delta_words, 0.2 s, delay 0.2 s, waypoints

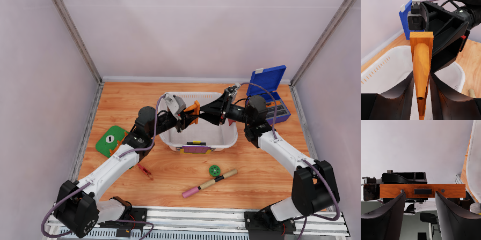R 77 661 427, -94 0 35, 0 100 1, 44. L 42 659 418, 88 0 48, 48 1 -88, 21. Camera 970, -1 86 51, 100 1 0

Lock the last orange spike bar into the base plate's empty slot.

R right 42 down 7 away 23 tipaway 0 open 1 L left 32 down 1 near 16 tipnear 3 ccw 2 tipleft 1 close 21
